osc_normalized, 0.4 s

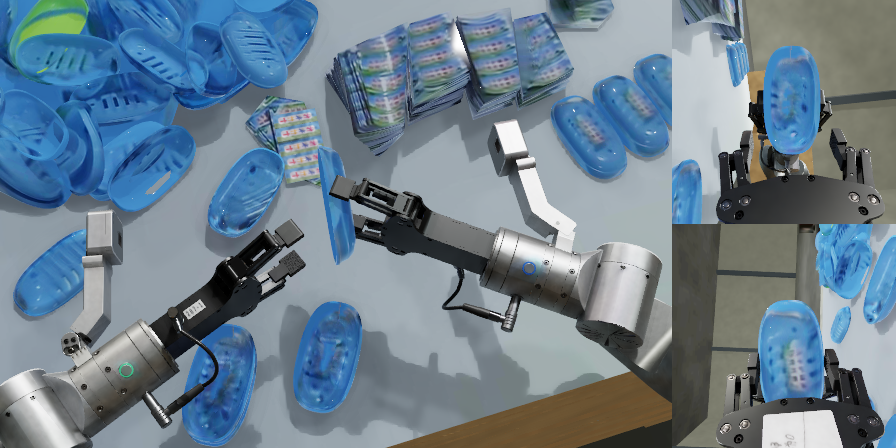R 467 -52 135, 60 80 4, 9 -1 -100, 58. L 440 15 130, 37 -93 4, -8 1 100, 69. Camera 119 64 816, 44 -13 -89, -28 -96 0

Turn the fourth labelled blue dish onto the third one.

[0.000, 0.000, 0.000, 0.000, 0.000, 0.000, 0.50, 0.036, -0.180, 0.011, 0.001, -0.009, -0.001, -1.00]
